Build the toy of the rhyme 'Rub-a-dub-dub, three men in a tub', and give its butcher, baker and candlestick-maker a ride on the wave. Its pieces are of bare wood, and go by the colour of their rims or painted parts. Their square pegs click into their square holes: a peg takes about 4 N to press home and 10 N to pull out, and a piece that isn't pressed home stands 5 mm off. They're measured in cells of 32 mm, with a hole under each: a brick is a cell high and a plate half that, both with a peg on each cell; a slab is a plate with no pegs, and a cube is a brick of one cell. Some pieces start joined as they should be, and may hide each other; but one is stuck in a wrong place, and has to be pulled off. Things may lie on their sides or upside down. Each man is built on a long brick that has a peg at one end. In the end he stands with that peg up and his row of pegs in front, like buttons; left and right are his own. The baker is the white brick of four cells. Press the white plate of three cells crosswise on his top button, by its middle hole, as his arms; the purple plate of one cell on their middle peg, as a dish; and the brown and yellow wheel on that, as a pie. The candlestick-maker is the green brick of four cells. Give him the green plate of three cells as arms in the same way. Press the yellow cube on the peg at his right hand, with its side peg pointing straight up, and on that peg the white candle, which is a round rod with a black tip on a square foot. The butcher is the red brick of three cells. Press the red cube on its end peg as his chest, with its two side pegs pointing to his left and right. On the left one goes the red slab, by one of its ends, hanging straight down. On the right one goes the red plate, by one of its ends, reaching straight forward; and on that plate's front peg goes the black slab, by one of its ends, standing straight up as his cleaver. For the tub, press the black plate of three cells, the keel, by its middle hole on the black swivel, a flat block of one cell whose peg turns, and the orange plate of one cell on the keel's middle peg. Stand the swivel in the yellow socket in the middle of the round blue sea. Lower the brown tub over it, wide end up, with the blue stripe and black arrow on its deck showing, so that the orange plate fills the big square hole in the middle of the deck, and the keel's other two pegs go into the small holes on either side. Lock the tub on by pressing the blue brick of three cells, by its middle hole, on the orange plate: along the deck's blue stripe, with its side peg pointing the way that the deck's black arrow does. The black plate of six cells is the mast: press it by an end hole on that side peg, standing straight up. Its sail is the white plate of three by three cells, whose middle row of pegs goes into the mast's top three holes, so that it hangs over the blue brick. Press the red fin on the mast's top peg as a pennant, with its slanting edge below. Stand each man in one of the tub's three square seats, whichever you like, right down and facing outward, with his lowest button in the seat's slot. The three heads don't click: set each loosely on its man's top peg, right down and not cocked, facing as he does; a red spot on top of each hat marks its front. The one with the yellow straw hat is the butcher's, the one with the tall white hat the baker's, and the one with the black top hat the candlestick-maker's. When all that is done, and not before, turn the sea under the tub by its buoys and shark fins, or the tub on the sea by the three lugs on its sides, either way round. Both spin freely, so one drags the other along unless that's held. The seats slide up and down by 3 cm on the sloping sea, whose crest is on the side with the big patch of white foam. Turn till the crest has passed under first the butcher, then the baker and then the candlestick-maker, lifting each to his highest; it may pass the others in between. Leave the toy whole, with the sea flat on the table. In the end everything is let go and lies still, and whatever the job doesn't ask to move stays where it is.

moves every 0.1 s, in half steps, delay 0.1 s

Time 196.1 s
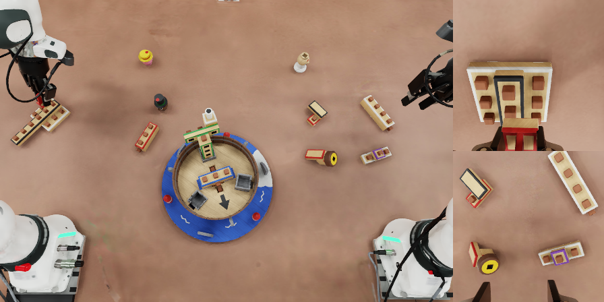C570 R620656336471595486595527488055e605548239 L348694363473587458580496441030e361556301

R546536485456574519500 L495530534504504506490
R540550485454574519500 L495530534504504506490
R534560483452572517500 L497530532504504506490
R522580480452572517500 L499528526
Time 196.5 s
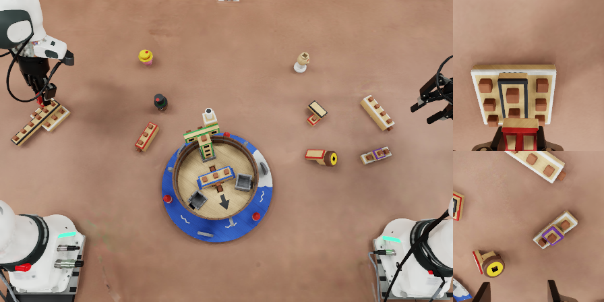C570 R628663331457588479581527447055e612545250 L347695364472587459580498440030e360557302

R514596478450570517500 L502524516
R506610478454568515500 L502516508
R502618478454564513500 L502506504
R496612482462554511500
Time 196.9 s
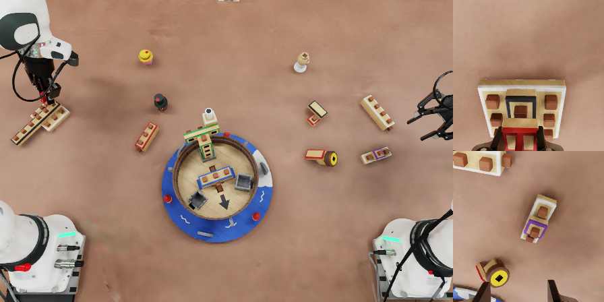C570 R631677325443579476555515418055e627544263 L347699367470587460579499439030e360559305

R494602488468546511500 L498492498
R484582492478532506500 L498492496
R474568497484522504500 L498492494
R474546501492514500500 L498492494
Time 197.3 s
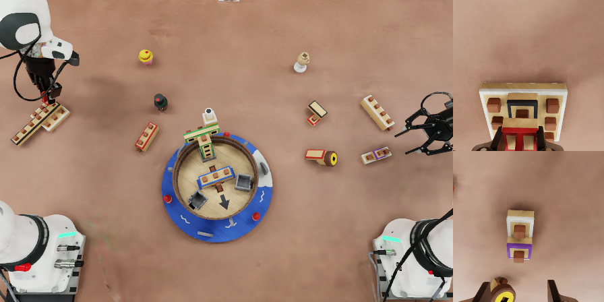C570 R630693321434571477536503407055e643547273 L347699368470587460579500439030e360560306

R474530503496508498500 L500492494
R482514506500506496500 L500492494
R486504510500504496500 L500492494
R488500514502504496500 L500494494
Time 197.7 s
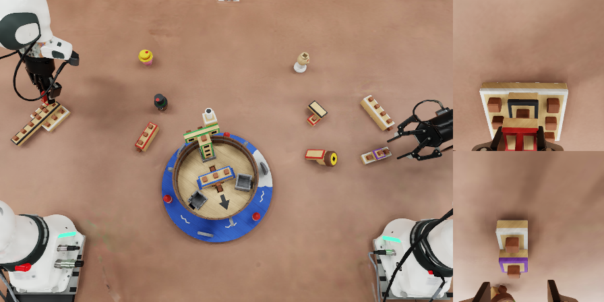C570 R628698320432569476533500406055e649549276 L347699368470587460579500439030e360560306

R488498514502504496500 L500494492
R488498514502504496500 L500498492
R488498514502504496500 L500498492
R488498512 L500500494
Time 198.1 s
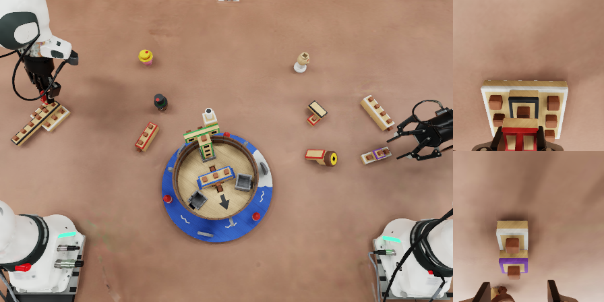C570 R627698320432570477533500405055e649549277 L347698368470587461579500439030e360559305

R492496508
R498496502
R502496500
R504496498
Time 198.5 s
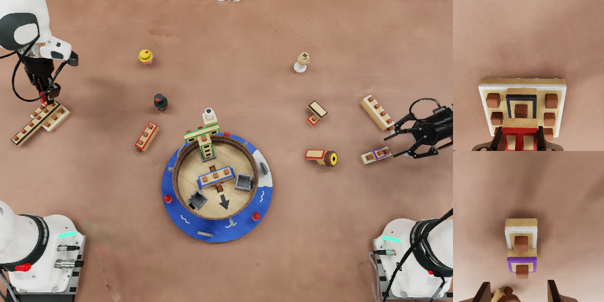C570 R626698322432570478531500405055e648549277 L347698367470587460579500439030e360559305

R504496498
R504496498
R504496498
hold
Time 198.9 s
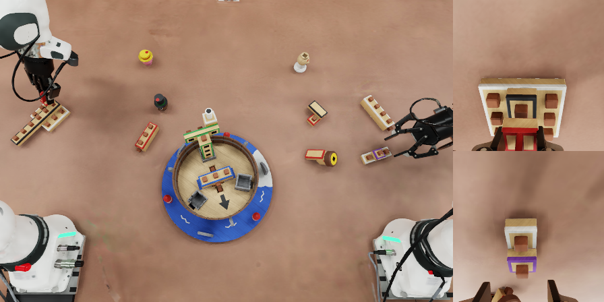C570 R626698322433571478531500405055e648549276 L347698367470587460579500439030e360559305

hold
hold
hold
hold
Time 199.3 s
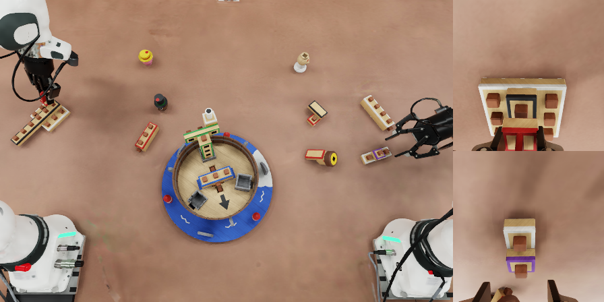C570 R626698321433571478531500405055e647549276 L347698367470587460579500439030e360559305

L500504502
L500510502502500498490
L500512502
L500514502
L502514502
L502516502
L502516502
L502516504
L502516504
L502516504
L502516504
L502516504
L502516504
L502514502
L500512502
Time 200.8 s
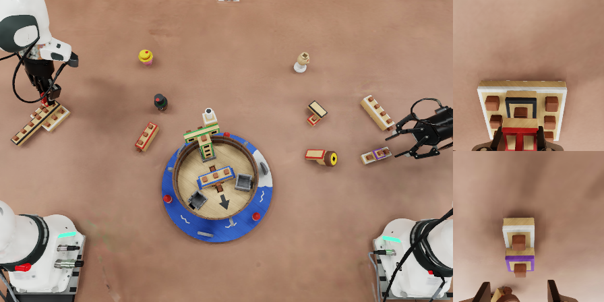C570 R626698321433571478531500405055e647549276 L347700367470587461579500439030e360559305

L500510502
L498508504
L498504504
L498504504
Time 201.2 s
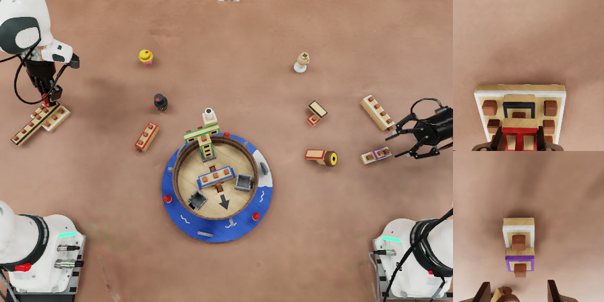C570 R626698321433571478531500405055e647549276 L347701367470587461579500439030e360560305

L498506504
L498508504
L498512504
L500512504
L500512504
L500512504
L500512504
L500512504
L500512504
L500512504
L500512504
L502512502
L502512502
L502512502
L502512502
L502512502
L502504502
L500496502
L500484500
L500472500
L500466498
L500458498
L500464498
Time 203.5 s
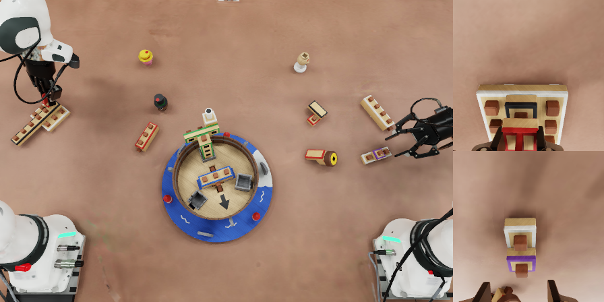C570 R626698322433571478531500405055e648549276 L347701367470587462579500438030e360560305

L500472496
L500474494
L500480494
L500486496
L500486496
L500486496
L500486496
L500486496
L502486496
L502486496
L502486496
L504486496
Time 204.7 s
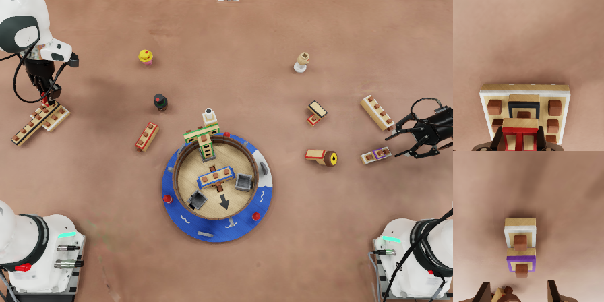C570 R626698322433571478531500405055e648549276 L346700368470587462579500439030e360560305

L504488496
L506490496
L504494496
L504498496
